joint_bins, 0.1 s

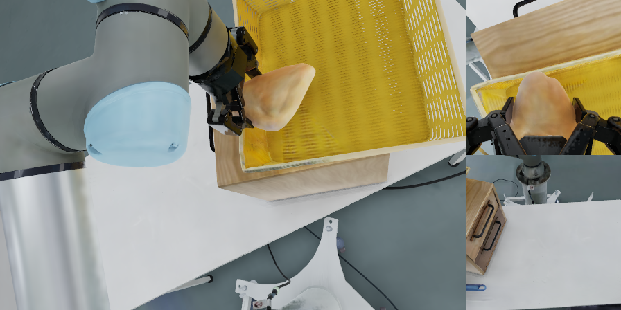R joints 98 -97 -66 -107 90 -74, 540 -58 434, -1 0 -100, 99 -12 -1, 78. Camera 350 -251 887, 20 43 -88, 9 -90 -42

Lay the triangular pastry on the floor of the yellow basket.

126 126 121 136 128 126 110
